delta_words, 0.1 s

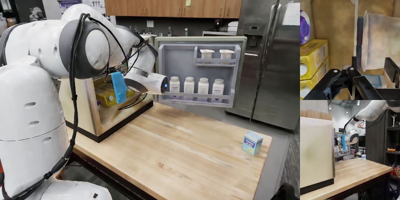R -221 316 923, -79 7 61, -5 -100 5, 49. Camera 622, -2 44 90, 100 4 0

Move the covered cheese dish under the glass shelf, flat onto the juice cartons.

R left 23 down 1 away 20 tipaway 0 close 22
